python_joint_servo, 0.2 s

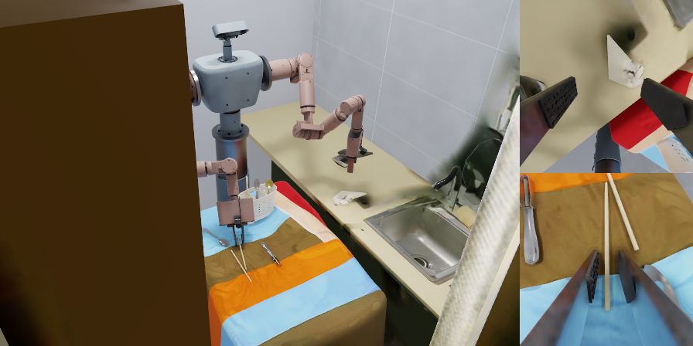R joints -43 80 21 -86 12 90 79, 524 -215 17, 55 -16 -82, -28 -96 0, 23. L joints -129 -106 84 -104 26 139 -29, 432 419 155, 3 0 -100, 68 -73 2, 82. Camera 1804 -805 1334, -73 39 -56, 47 88 0
right.servo_j([-0.754, 1.398, 0.374, -1.494, 0.206, 1.568, 1.387])
right.gripper.move(0.023)
left.servo_j([-2.257, -1.856, 1.473, -1.807, 0.446, 2.421, -0.503])
left.gripper.move(0.082)

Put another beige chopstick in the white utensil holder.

right.servo_j([-0.753, 1.398, 0.371, -1.491, 0.206, 1.565, 1.389])
right.gripper.move(0.000)
